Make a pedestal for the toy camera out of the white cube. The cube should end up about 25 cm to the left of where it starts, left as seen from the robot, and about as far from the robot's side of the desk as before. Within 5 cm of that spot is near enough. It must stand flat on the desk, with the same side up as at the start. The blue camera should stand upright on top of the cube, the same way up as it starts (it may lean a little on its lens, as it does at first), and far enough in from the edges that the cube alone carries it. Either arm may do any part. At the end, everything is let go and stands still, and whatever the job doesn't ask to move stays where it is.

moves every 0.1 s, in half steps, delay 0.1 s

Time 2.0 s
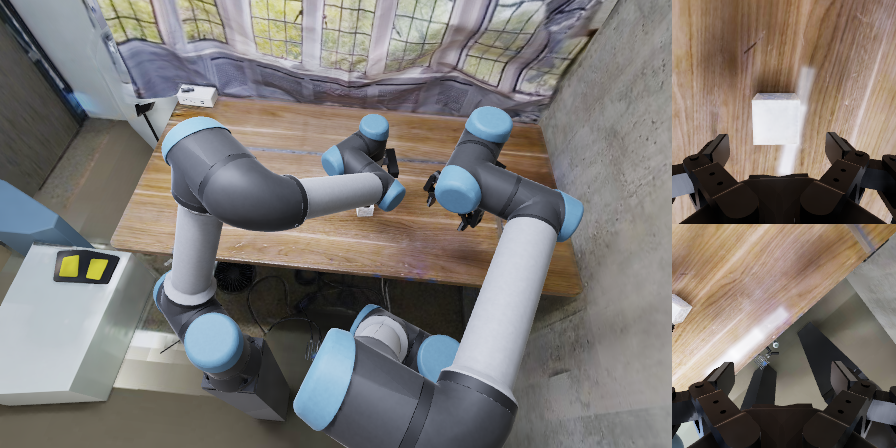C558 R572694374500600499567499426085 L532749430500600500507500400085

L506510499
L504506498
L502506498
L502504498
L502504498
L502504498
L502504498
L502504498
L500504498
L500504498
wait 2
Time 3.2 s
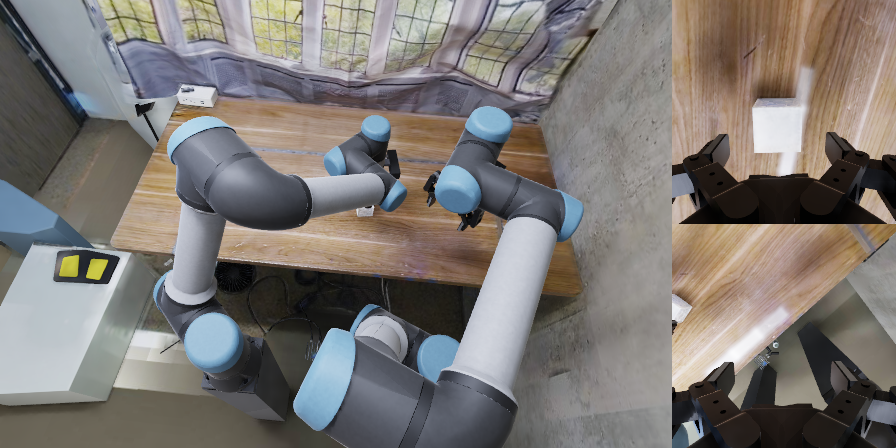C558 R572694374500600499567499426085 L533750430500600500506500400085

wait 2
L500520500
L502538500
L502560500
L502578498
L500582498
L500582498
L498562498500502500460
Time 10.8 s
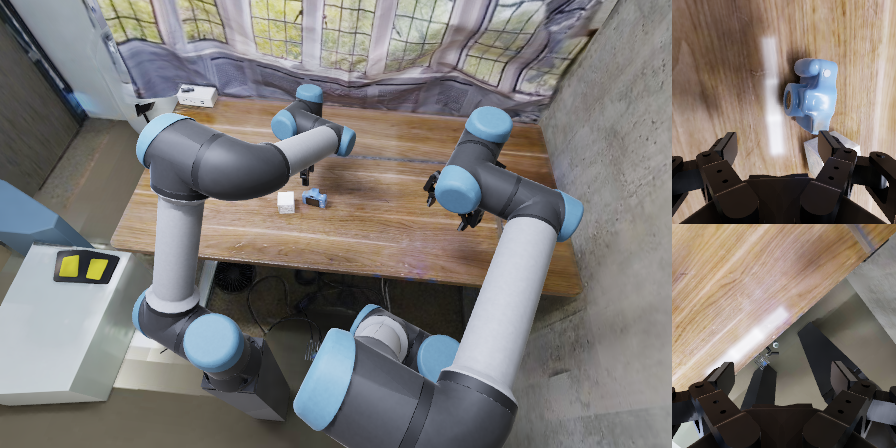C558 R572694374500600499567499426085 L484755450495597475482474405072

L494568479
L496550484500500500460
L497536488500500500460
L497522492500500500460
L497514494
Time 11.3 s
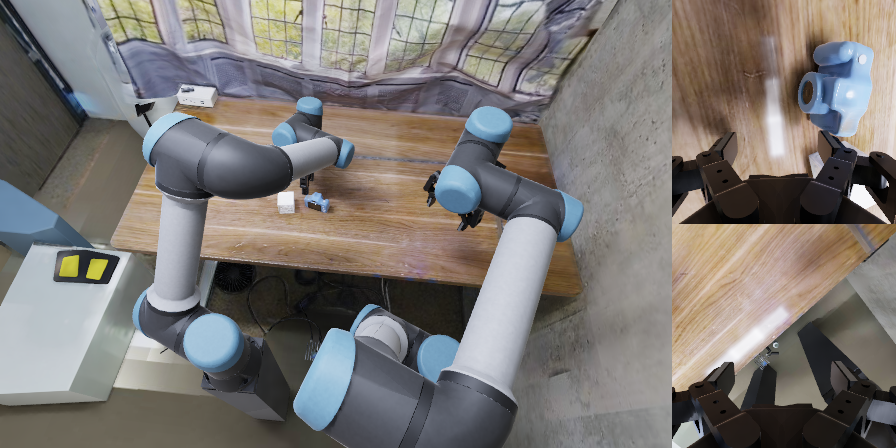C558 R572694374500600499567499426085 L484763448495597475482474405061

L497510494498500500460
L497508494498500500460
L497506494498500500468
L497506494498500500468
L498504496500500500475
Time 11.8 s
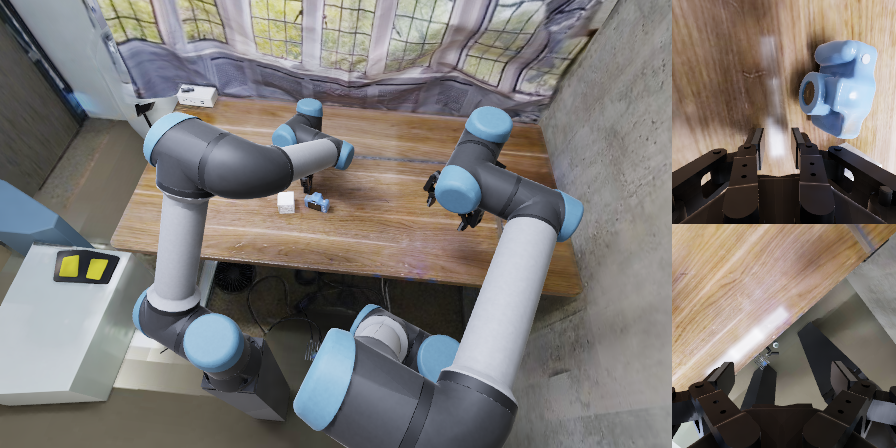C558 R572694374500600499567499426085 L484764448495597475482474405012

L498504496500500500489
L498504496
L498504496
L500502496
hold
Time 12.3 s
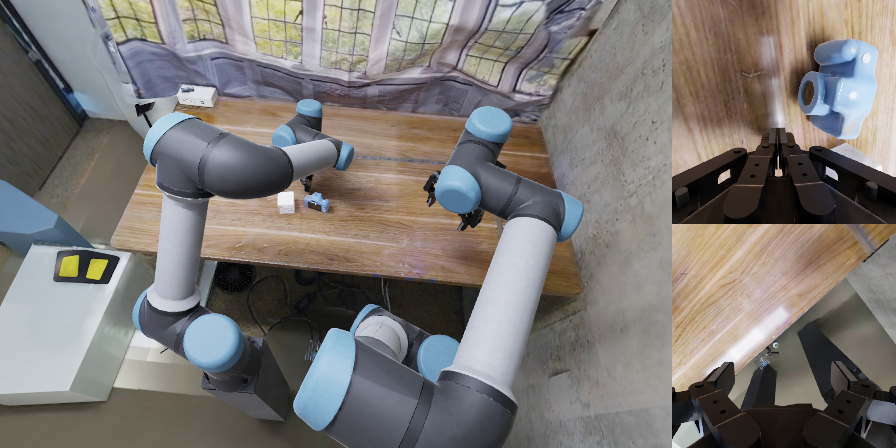C558 R572694374500600499567499426085 L484764447495597475482474405001

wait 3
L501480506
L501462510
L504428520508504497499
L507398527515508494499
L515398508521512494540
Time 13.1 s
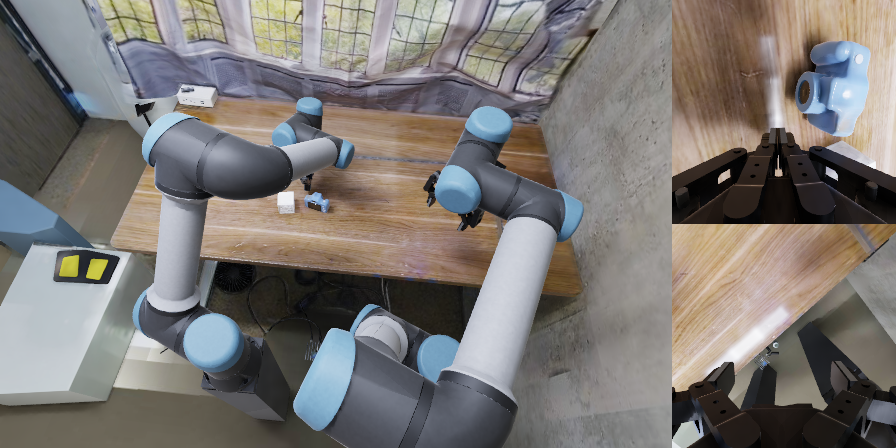C558 R572694374500600499567499426085 L484761448495597475481474405001

L523406487527514493540
L534430446533518490540
L544454409539520490540
L544472403535518490540
L538482405529514493540
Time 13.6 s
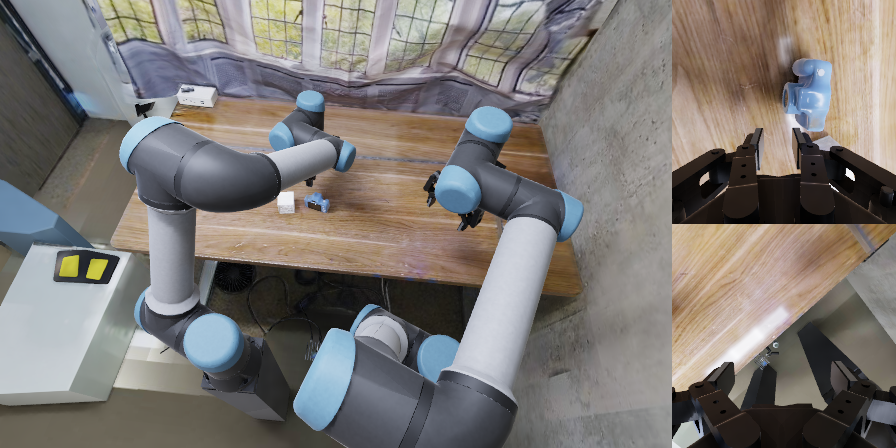C558 R572694374500600499567499426085 L488749444497599489473489404034

L527490433519510494532
L516492458512506497532
L508494477506502497524
L503496490504502500511
L502496496
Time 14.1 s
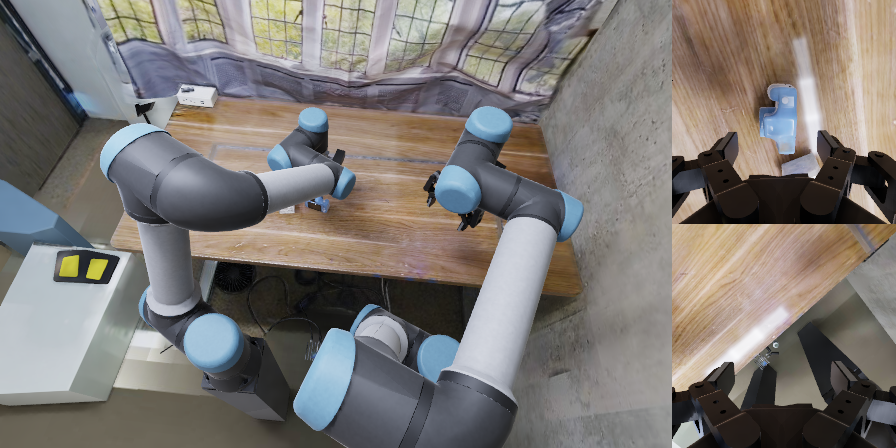C558 R572694374500600499567499426085 L492748434500600499468499405071

hold
hold
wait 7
L500514502
L498528502498502500500
L498550502
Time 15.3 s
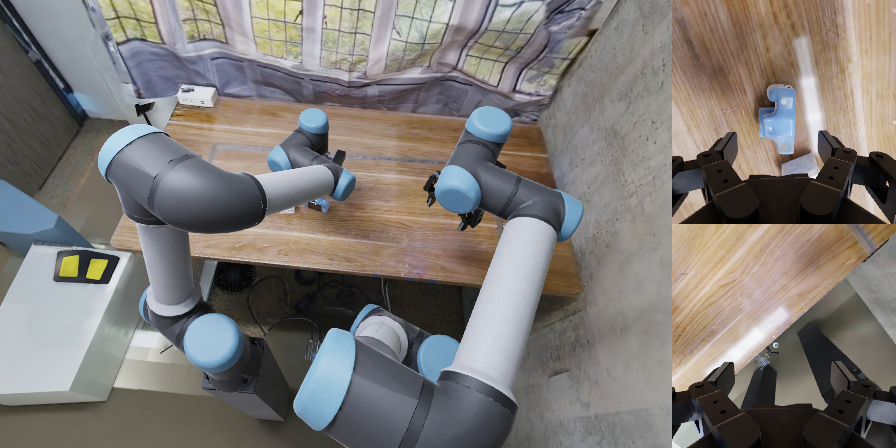C558 R572694374500600499567499426085 L492748434500600501468500405072

L498568502498504500500
L496580500
L496584500
L496578500
L496572500
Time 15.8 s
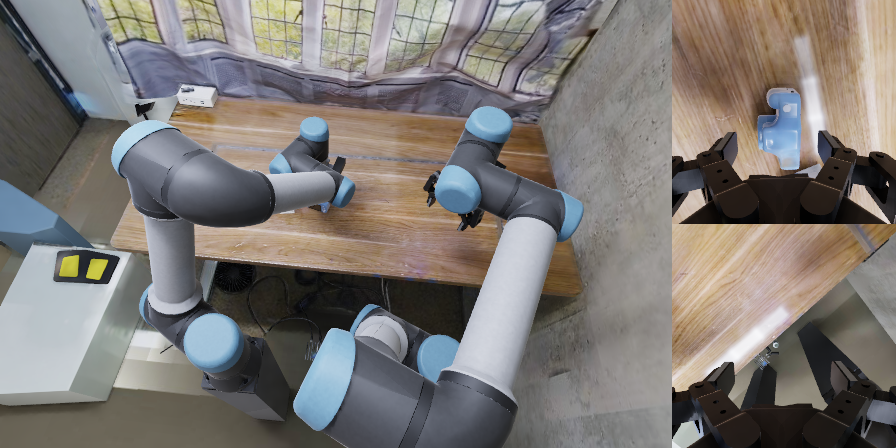C558 R572694374500600499567499426085 L492756434500600500466500406072

L496554498498500500460
L496538498498500500460
L496526498498500500460
L494516499
L494512499500500500460
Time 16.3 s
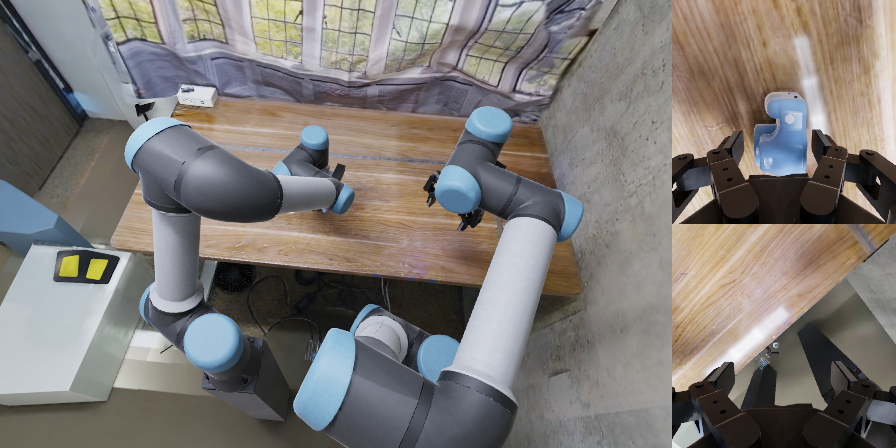C558 R572694374500600499567499426085 L493763434500600500465500406053

L494510499500500500460
L496508498500500500460
L494508499498498500460
L494508499498498500460
L494508499
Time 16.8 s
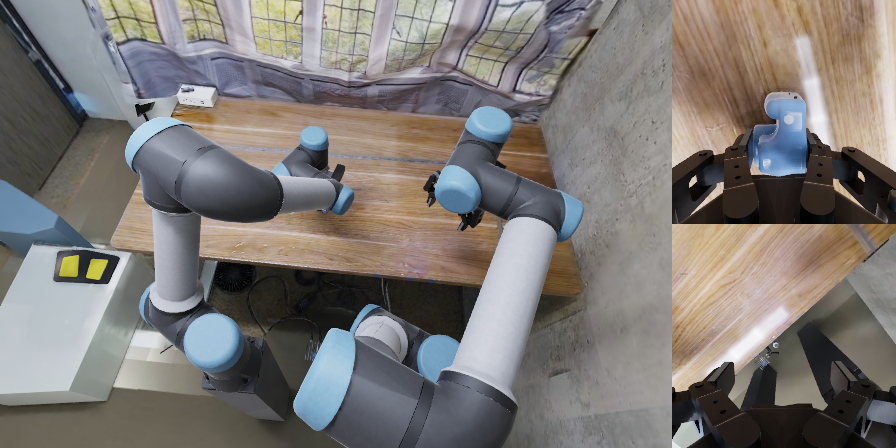C558 R572694374500600499567499426085 L493763434501600501465501406040

L494488499
L494468499
L482424498490500505490
L472382499483500508490
L441374498473500511490
L413378497467500512490
L379416495463498512490
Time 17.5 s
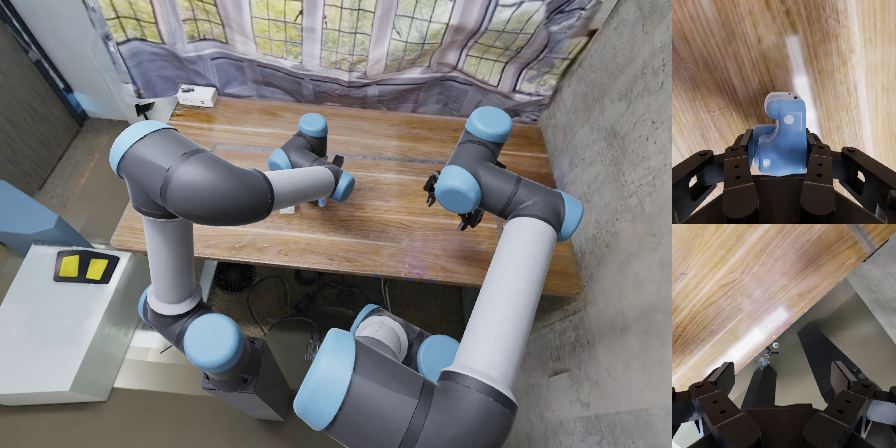C558 R572694374500600499567499426085 L489752433497600494465494406040

L352452494463498512490
L367494496471498509490
L389524498479500506490
L428538500486500504490
L456544501492500503490
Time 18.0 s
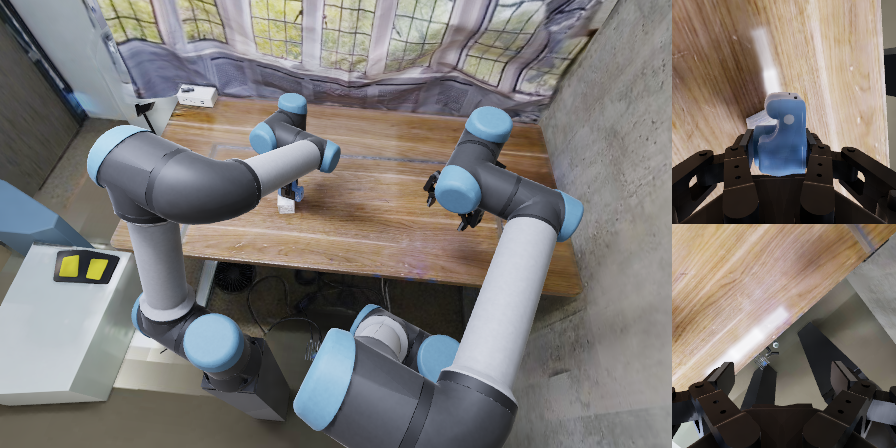C558 R572694374500600499567499426085 L470747433492597477466476409040

L476534501
L486526500
L492518499
L494512501
L494510501
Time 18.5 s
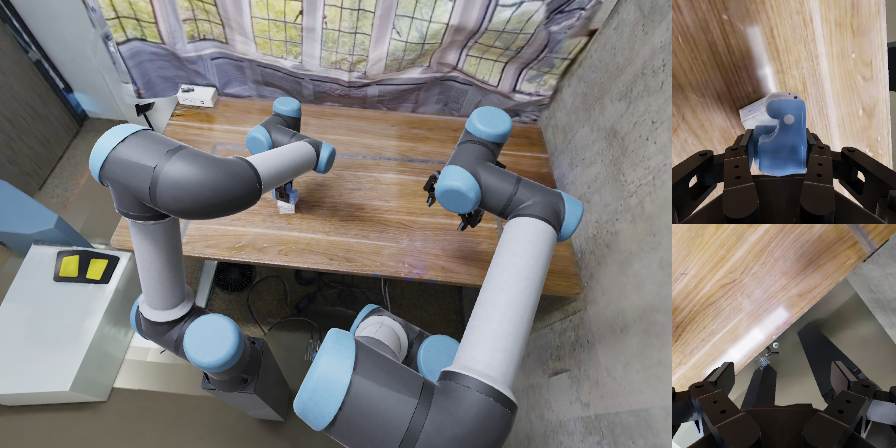C558 R572694374500600499567499426085 L467750433491597476466475409040

L494508501
L496508500
L496506500
L496506500
L496506500
L496504500
L496504500498500500532
L496504500498500500532
L498496502498498500532
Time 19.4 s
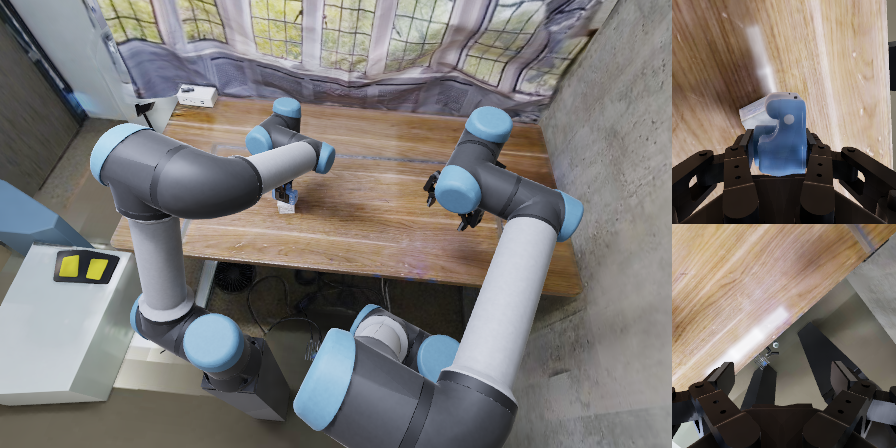C558 R572694374500600499567499426085 L467750433491597476466474409040

L498486504498498500532
L503456512498498500530
L506426519500500500515
L507386523500500500513
L507356523500500500513
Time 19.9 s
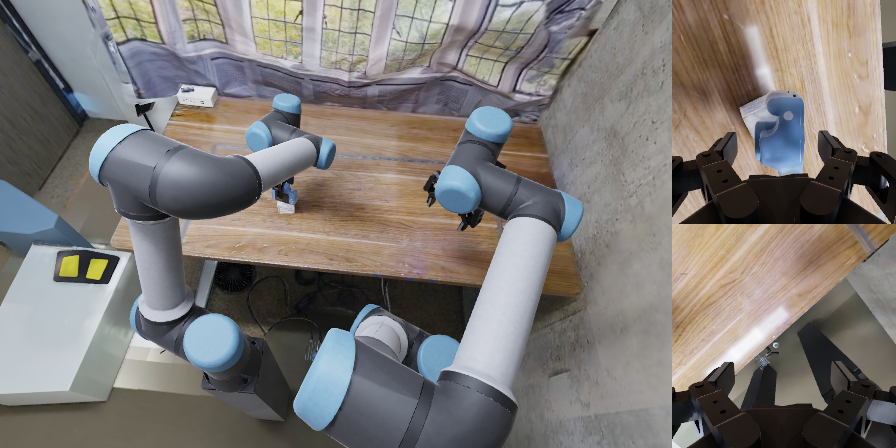C558 R572694374500600499567499426085 L467745434491596475467473410072

L504360518500500500513
L503372512502500500513
L501408506502500500505
L500440504
L500466502
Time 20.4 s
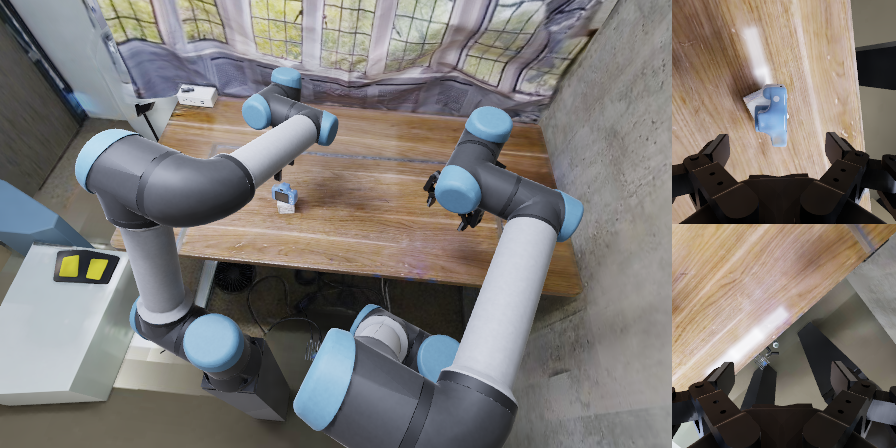C558 R572694374500600499567499426085 L468728436490596475467473410085

L500480502
L500488502
L500492502
L500492502
L500494502
L500494502
L500494502
L500494502
L500496502
L500496502
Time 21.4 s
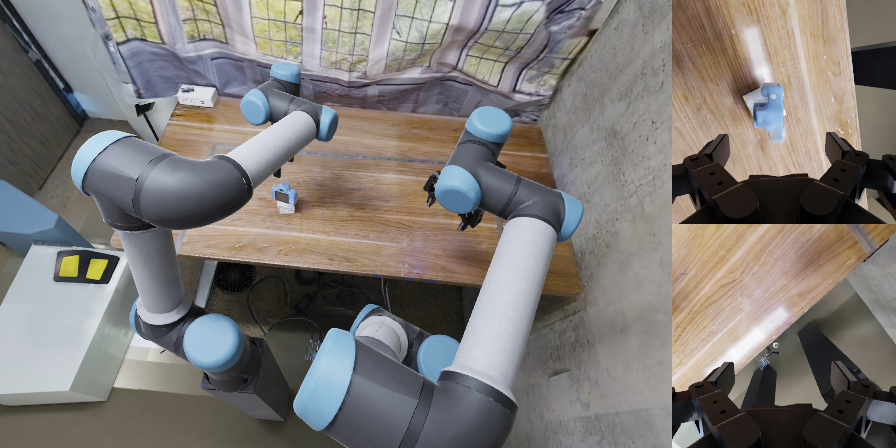C558 R572694374500600499567499426085 L468725436490596475467474410085

L500496502
L500496502
L500496502
L500496502
hold
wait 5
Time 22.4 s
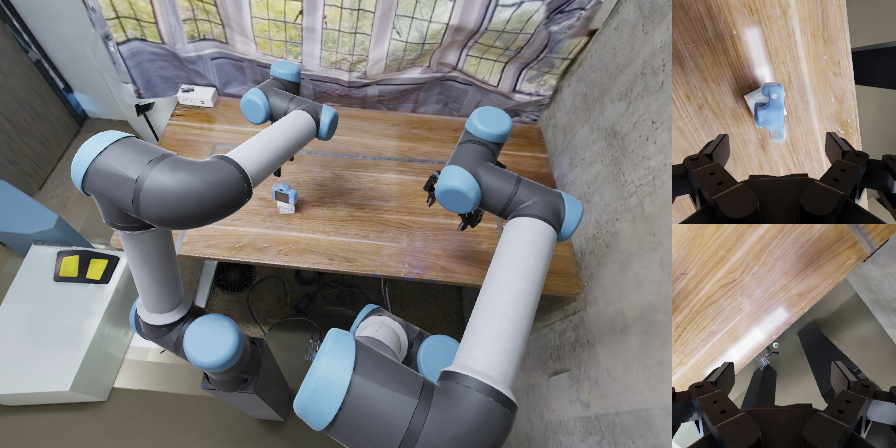C558 R572694374500600499567499426085 L468725436491597476467474409085

hold
hold
hold
hold
hold
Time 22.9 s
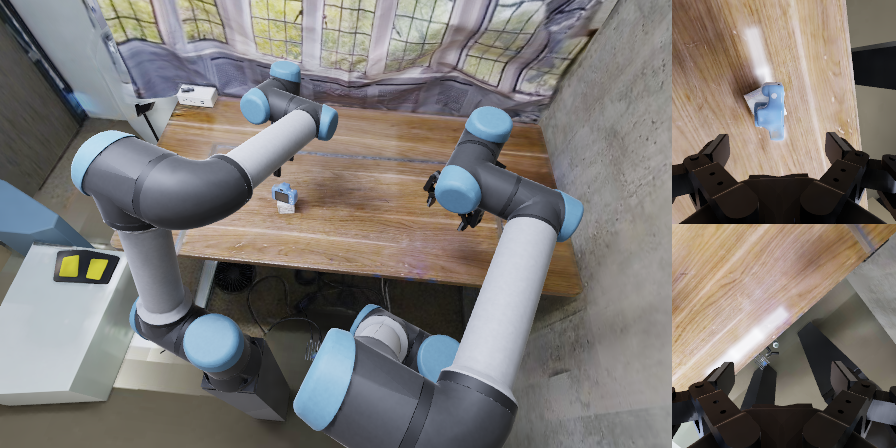C558 R572694374500600499567499426085 L468725436491597476467474409085

hold
hold
hold
hold
hold
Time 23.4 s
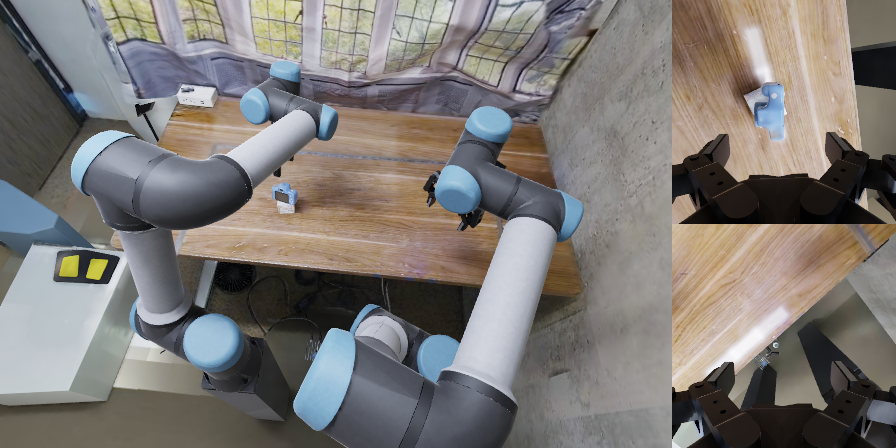C558 R572694374500600499567499426085 L468725436491597476467474409085

done
